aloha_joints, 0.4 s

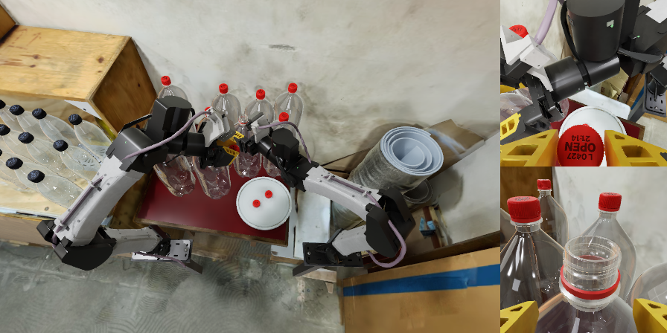R joints 46 83 56 20 4 -4, 338 18 302, 74 66 -11, 67 -74 8, 62. L joints -39 71 91 -55 31 19, 199 44 390, 24 -84 -49, -96 -28 2, 30. Camera -145 -4 913, 49 0 -87, 2 -100 1
[-0.675, 1.238, 1.592, -0.965, 0.539, 0.325, 0.32, 0.794, 1.445, 0.980, 0.348, 0.070, -0.077, 0.66]

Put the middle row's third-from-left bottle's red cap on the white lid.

[-0.971, 0.936, 1.049, -0.703, 0.204, 0.118, 0.24, 0.794, 1.430, 1.020, 0.343, 0.070, -0.075, 0.76]
